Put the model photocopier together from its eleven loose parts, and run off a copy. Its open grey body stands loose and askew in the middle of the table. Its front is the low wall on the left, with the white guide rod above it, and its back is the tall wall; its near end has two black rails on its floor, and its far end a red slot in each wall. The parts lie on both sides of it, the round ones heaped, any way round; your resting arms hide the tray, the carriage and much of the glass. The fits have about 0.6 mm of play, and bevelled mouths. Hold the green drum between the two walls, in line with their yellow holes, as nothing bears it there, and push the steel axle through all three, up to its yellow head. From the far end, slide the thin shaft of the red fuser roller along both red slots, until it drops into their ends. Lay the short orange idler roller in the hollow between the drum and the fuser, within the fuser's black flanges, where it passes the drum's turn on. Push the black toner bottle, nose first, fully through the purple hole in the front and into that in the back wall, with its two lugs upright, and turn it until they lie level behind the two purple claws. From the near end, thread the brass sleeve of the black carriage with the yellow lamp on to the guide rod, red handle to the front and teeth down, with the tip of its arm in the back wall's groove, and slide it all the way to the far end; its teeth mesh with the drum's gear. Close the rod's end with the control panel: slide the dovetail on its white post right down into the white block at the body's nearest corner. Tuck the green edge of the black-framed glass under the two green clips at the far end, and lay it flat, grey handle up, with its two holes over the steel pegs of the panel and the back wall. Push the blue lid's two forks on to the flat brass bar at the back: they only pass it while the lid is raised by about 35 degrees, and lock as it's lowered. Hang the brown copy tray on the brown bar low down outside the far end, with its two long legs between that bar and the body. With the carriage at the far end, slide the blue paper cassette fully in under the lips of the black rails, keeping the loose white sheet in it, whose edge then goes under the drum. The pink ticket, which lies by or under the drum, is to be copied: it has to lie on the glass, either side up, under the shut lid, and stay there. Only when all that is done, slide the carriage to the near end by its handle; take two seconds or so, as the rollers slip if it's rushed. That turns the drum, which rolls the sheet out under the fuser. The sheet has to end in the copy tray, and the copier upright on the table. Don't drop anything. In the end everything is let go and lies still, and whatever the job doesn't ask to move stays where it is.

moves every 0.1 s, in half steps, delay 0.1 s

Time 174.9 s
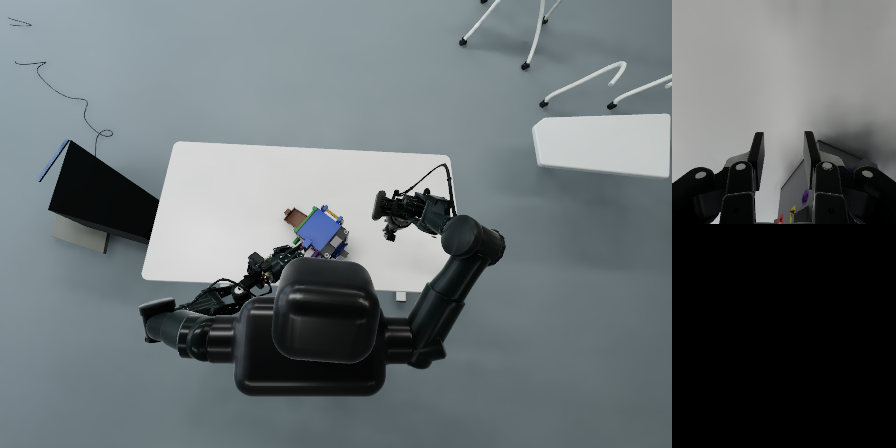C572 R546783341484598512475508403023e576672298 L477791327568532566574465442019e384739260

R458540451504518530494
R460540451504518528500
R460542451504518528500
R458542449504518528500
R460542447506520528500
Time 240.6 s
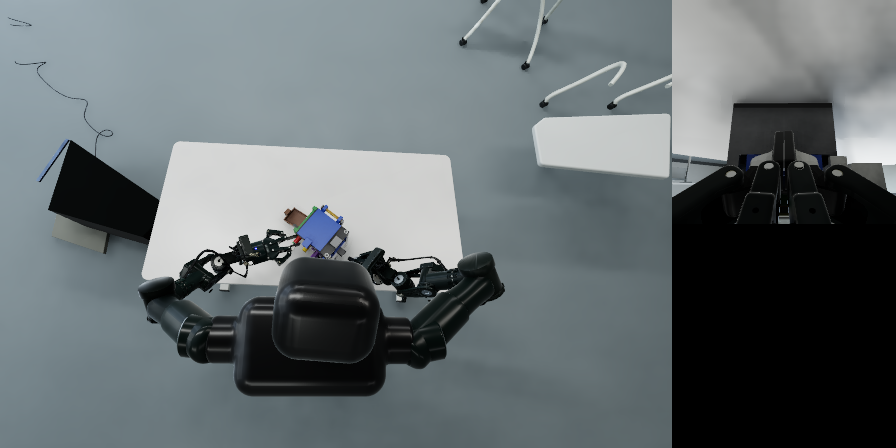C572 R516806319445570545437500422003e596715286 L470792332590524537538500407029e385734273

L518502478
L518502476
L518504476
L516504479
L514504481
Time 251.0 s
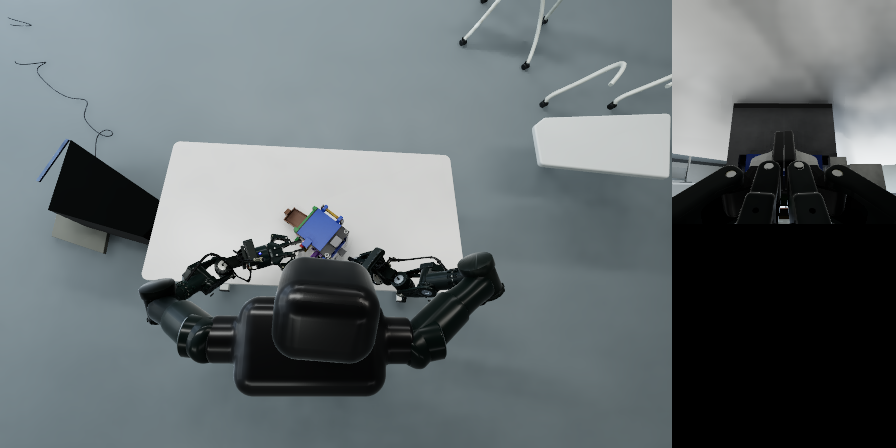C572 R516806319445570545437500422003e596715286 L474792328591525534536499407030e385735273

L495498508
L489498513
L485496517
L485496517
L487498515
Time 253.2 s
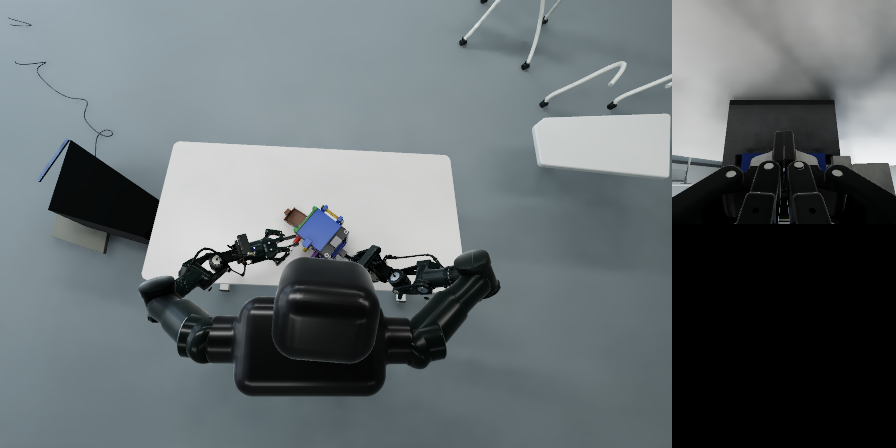C572 R513807320445571545437500422003e594716288 L469792332591524535536499407029e385734274

R491498509
R496498504
R498496504
R498498504
R498498504
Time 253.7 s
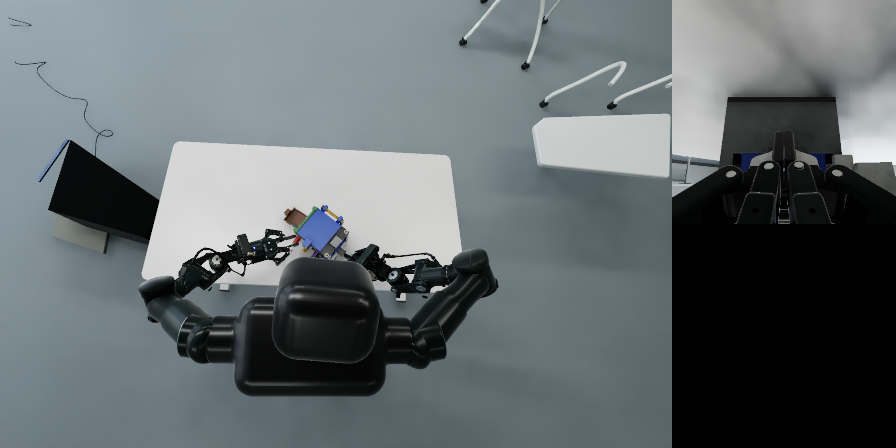C572 R512807321445571545437500422003e593717289 L469792332591524535536499407029e385734274

R498498504
R498498502
hold
R506498496
R511498491
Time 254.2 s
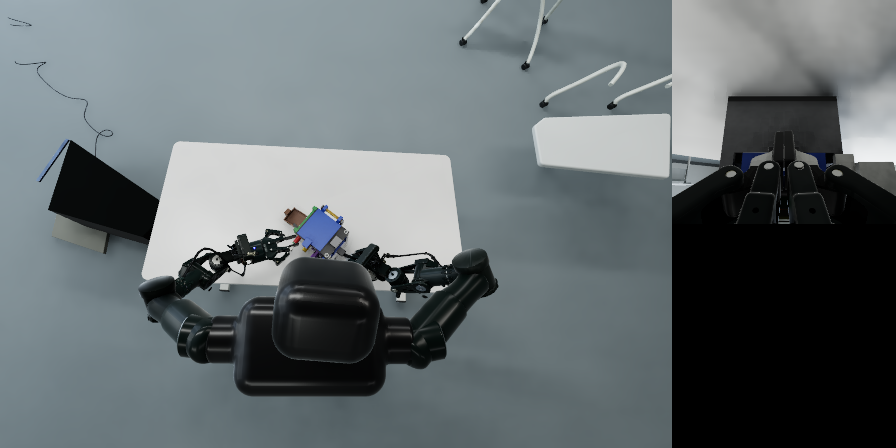C572 R512806322445571545437500422003e593717289 L469792332591524535536499407029e385734274

R515500489
R511504489
R509504489
R511504487
R515504485
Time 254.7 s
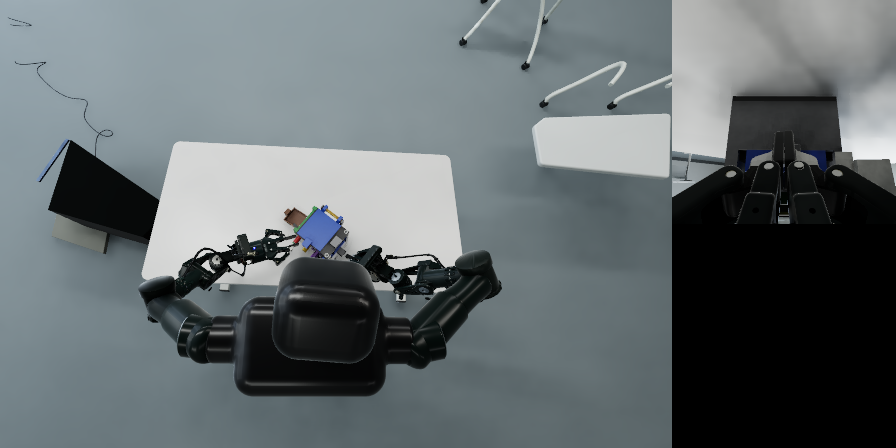C572 R514806321445570545437501422003e595716288 L469792332591524535536499407029e385734274

R513504485
R509504489
R503504494
R502504494
R502504494
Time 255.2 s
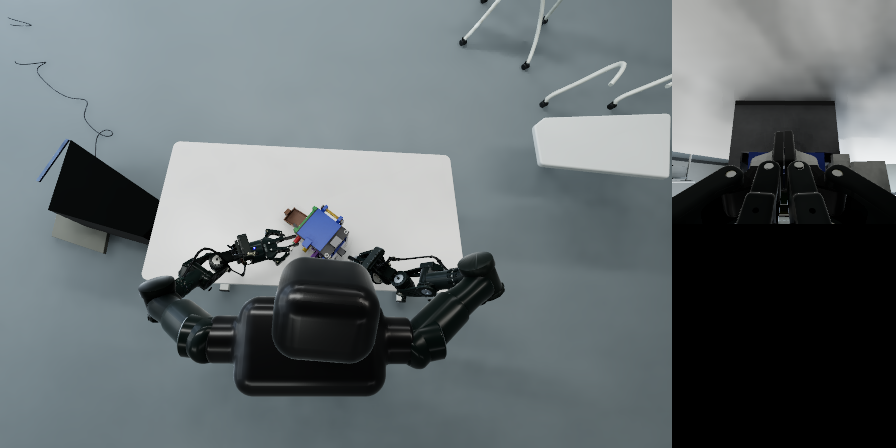C572 R516806319445570545437501422003e596715286 L469792332591524535536499407029e385734274

R502504494
hold
hold
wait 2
L504500498
L507500493
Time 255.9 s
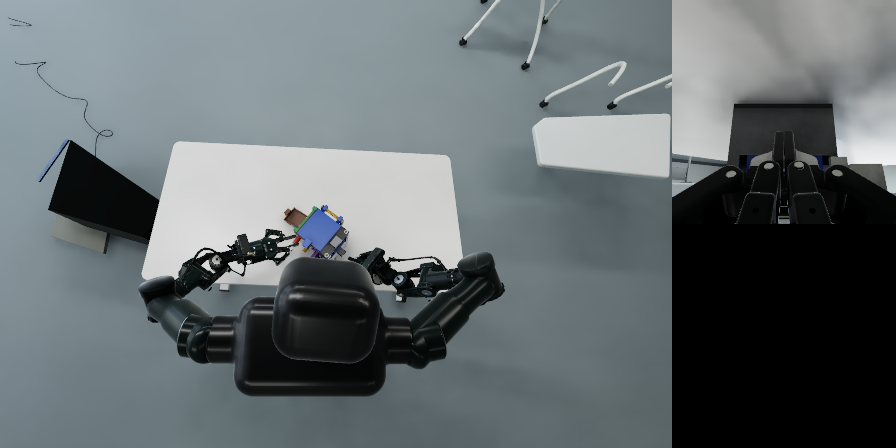C572 R516806319445570545437500422003e596715286 L469792332591524535536499407029e385734274

L511502491
L513502487
L517502483
L518504478
L516506477
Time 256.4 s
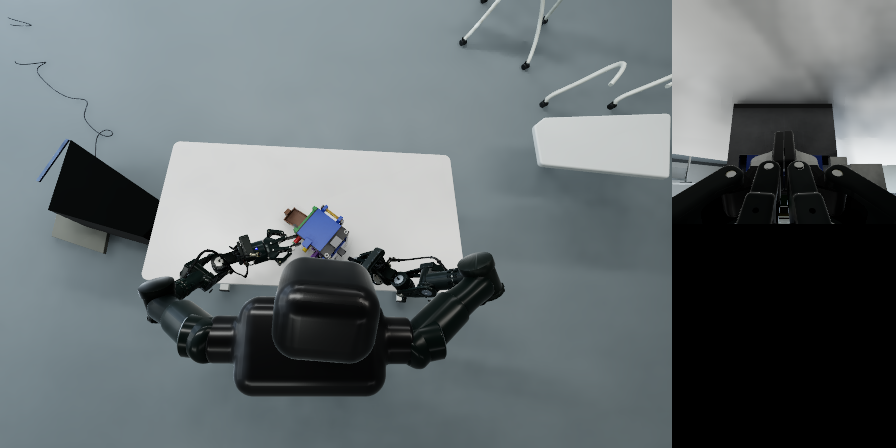C572 R516806319445570545437500422003e596715286 L471791332590524537538500407029e385734273

L516506477
L520506474
L520506472
L514506477
L514506477
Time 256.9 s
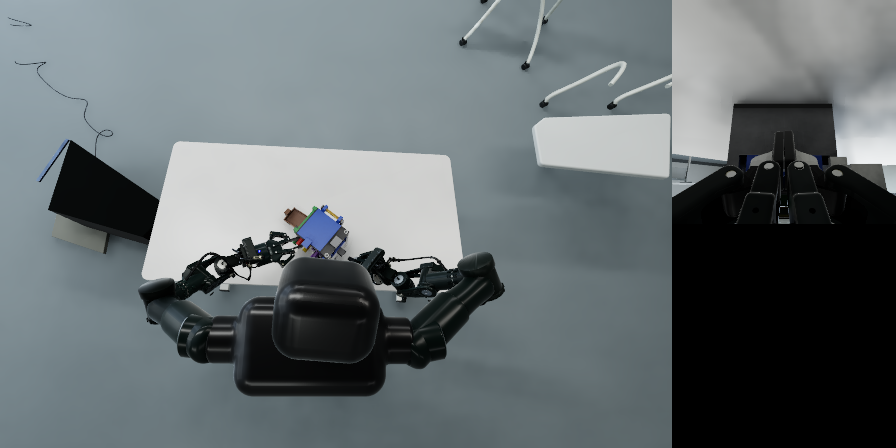C572 R516806319445570545437500422003e596715286 L473791331590524537538501408029e385735273

L518506474
L516506477
L512506481
L509506483
L509506483
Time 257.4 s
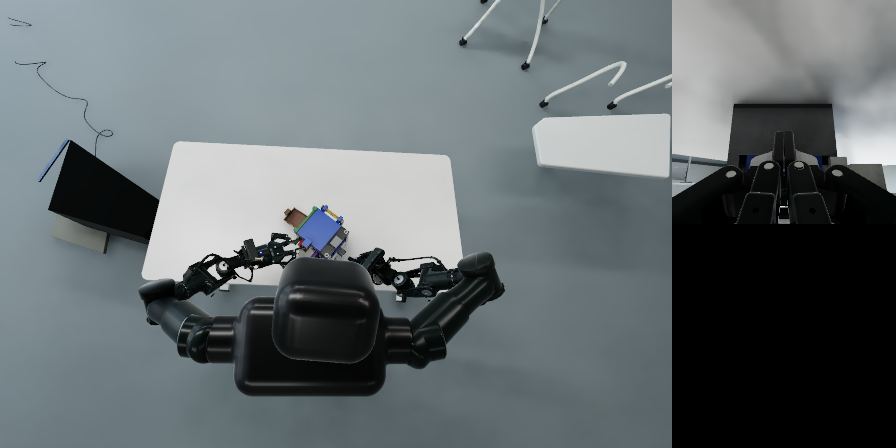C572 R516806319445570545437500422003e596715286 L475791329590524537538500408029e385735272

L507506483
L507506483
L507504487
L505504490
L503502492
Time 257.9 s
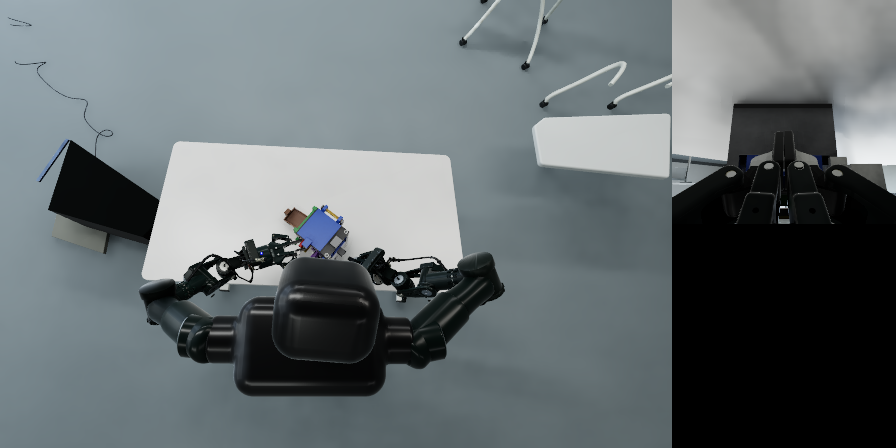C572 R516806319445570545437500422003e596715286 L475792328590524536537500407029e385735272

L502502494
L502502496
hold
hold
L483500483
